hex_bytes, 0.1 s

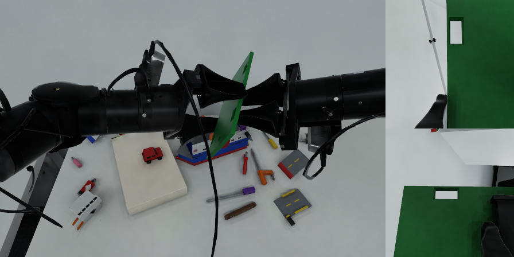R 69 248 272, -87 38 31, -28 13 -95, 31. L 39 244 269, 92 26 29, 32 -92 -22, 86. Camera 585, -2 73 68, 100 3 0

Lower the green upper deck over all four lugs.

800800800800800800B9D8008008008008008008BD
